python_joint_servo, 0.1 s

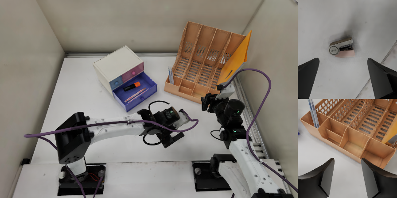R joints -3 45 21 9 -10 -2, 306 -291 169, 96 13 -26, 13 -99 -1, 50. L joints -68 104 74 -30 -2 -3, 162 -80 83, 22 -46 -86, -90 -44 1, 91. Camera -109 11 856, 52 -2 -86, -2 -100 1
right.servo_j([-0.051, 0.777, 0.363, 0.152, -0.174, -0.033])
right.gripper.move(0.050)
left.servo_j([-1.183, 1.816, 1.294, -0.522, -0.032, -0.059])
left.gripper.move(0.091)

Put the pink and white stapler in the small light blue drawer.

left.servo_j([-1.181, 1.864, 1.217, -0.339, -0.045, -0.056])
left.gripper.move(0.092)
